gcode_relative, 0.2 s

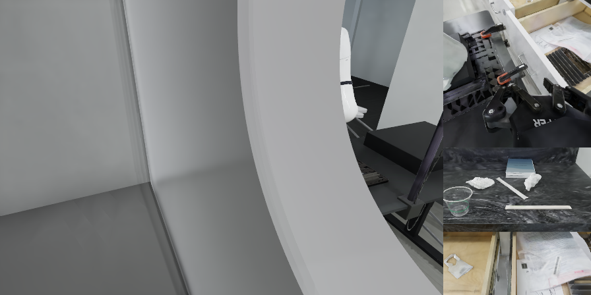R 203 -168 -54, 27 55 -79, 90 -43 1, 70. Camera 842 876 685, -30 -82 -49, -94 35 0

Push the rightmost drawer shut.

G91 G1 X0.4 Y-0.3 Z-0.3 A0.0 B0.0 C0.0 S70.4
